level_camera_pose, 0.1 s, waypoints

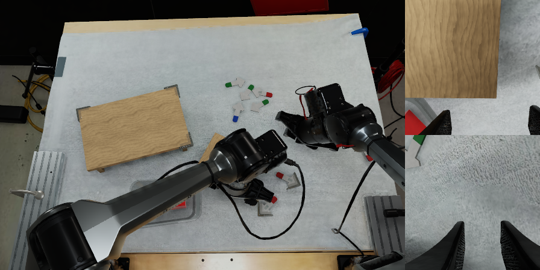R 203 774 295, -24 94 24, 87 32 -38, 29. L 52 748 158, 0 100 0, 91 0 -41, 60. Camera 837, -2 93 36, 100 2 0
R551694324476594524587532462029 L513687289500600500591500459060

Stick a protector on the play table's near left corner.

R551692328474593525587534465029 L518687287501600500591499458060
